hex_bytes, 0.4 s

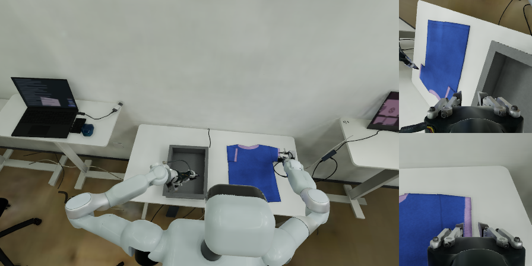R 612 1423 754, 12 74 66, 98 0 -17, 29. L 14 1251 528, 65 71 28, -68 70 -19, 30. Camera 1452, 2 83 56, 100 -2 0

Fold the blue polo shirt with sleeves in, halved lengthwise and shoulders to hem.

7EC81C89281D8077E8AC1800800800800800800A9F
